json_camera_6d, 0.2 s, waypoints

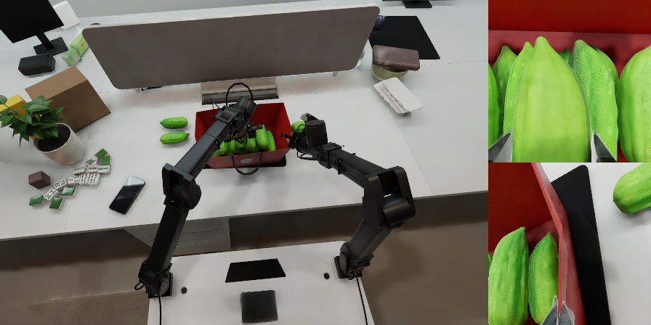R 179 -88 984, -33 -26 91, 86 32 40, 3. L -16 -106 983, 5 6 100, 99 -15 -4, 51. Camera 918, -2 -50 -86
{"right": {"position": [0.179, -0.088, 0.984], "rotation": [0.396, -0.911, -0.114, 0.856, 0.321, 0.405], "gripper": 0.003}, "left": {"position": [-0.016, -0.106, 0.983], "rotation": [-0.144, -0.987, 0.067, 0.988, -0.147, -0.036], "gripper": 0.051}}

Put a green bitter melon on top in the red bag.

{"right": {"position": [0.179, -0.088, 0.984], "rotation": [0.402, -0.909, -0.108, 0.851, 0.327, 0.410], "gripper": 0.000}, "left": {"position": [-0.018, -0.110, 0.985], "rotation": [-0.142, -0.988, 0.054, 0.989, -0.144, -0.027], "gripper": 0.011}}
